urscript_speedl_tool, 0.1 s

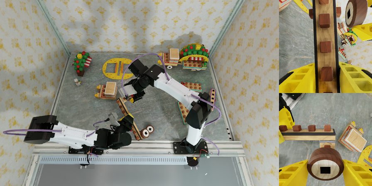R -51 740 404, -53 84 -6, -51 -27 82, 51. L -57 808 307, 35 27 90, 56 -82 3, 31. Camera 954, 1 87 49, 100 -1 0

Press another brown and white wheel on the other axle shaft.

speedl(in_tool([-0.002, -0.006, 0.034, 0.02, 0.01, -0.06]), a=5) # right
rq_move(230) # right
speedl(in_tool([0.000, 0.000, 0.000, 0.00, 0.00, 0.00]), a=5) # left
rq_move(255) # left
